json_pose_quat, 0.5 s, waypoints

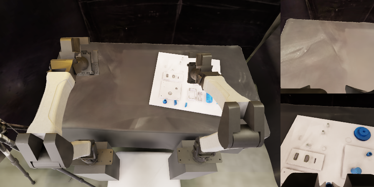R 365 -248 87, 71 -2 -70, -2 -100 0, 10. L 333 248 212, 72 0 -69, 0 -100 0, 73. Camera -145 14 821, 51 0 -86, -1 -100 -1
{"right": {"position": [0.365, -0.248, 0.087], "rotation": [0.005, 0.923, -0.010, 0.386], "gripper": 0.010}, "left": {"position": [0.333, 0.248, 0.212], "rotation": [0.000, 0.920, 0.002, 0.392], "gripper": 0.073}}

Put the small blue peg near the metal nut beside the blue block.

{"right": {"position": [0.261, -0.270, 0.070], "rotation": [0.016, 0.921, -0.041, 0.388], "gripper": 0.000}, "left": {"rotation": [0.000, 0.920, 0.002, 0.391]}}
